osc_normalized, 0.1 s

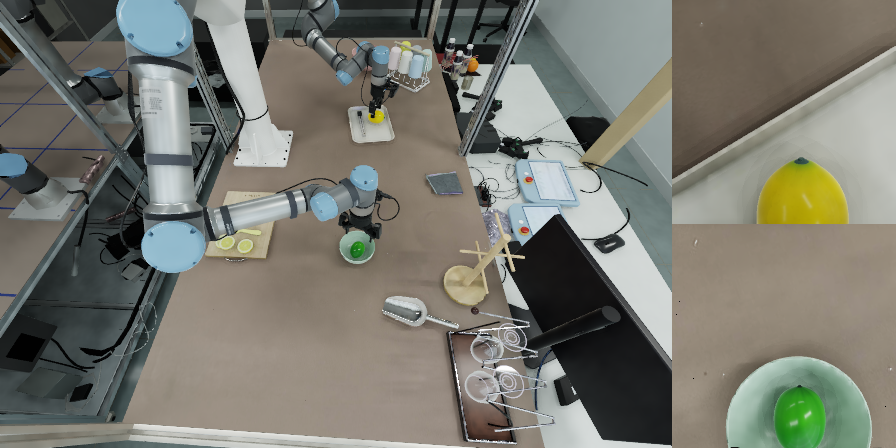R 480 -592 119, 0 0 -100, 93 -36 0, 88. L 564 225 57, 1 0 -100, -40 -92 0, 88. Camera 448 -1142 1009, -5 56 -83, 100 5 -3

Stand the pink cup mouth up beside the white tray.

[0.000, 0.000, 0.000, 0.000, 0.000, 0.000, -1.00, 0.000, 0.000, 0.037, 0.000, 0.000, 0.000, -0.99]
